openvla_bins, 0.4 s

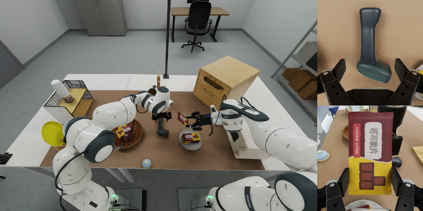R 196 115 893, -90 17 39, 13 -76 64, 66. L 23 130 1029, -1 66 75, 100 -5 6, 87. Camera 964, -1 -65 -76

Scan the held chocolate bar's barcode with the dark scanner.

128 128 129 127 128 128 76 124 151 159 128 129 130 214
